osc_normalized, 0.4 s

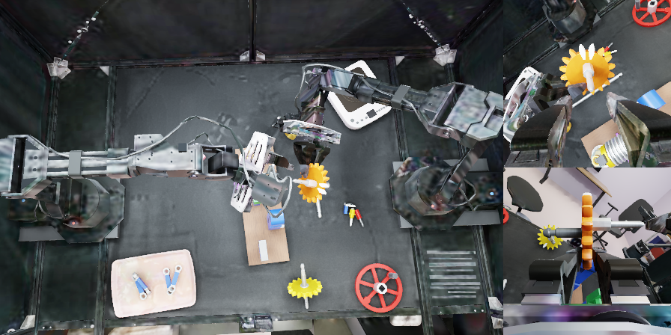R 22 -109 231, -96 18 -19, 3 80 61, 10. L -3 -48 310, -3 -78 -62, -85 35 -39, 33. Camera -158 24 1053, 23 -1 -97, -4 -100 0

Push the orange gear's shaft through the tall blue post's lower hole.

[0.000, 0.000, 0.000, 0.000, 0.000, 0.000, 1.00, -0.003, -0.004, -0.004, 0.000, 0.000, 0.000, -0.22]
